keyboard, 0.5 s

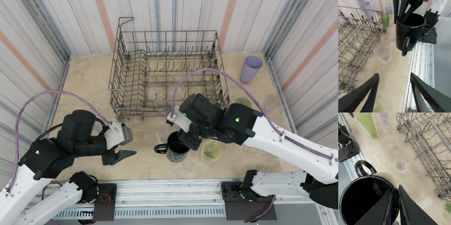R 34 614 267, -46 85 25, 47 0 88, 12. L -130 611 229, 74 62 26, 32 2 -95, 57. Camera 845, -1 87 49, 100 1 0

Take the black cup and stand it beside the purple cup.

R> d56 r23 w39 i1 e9 l1 x12 L> a13 r12 w16
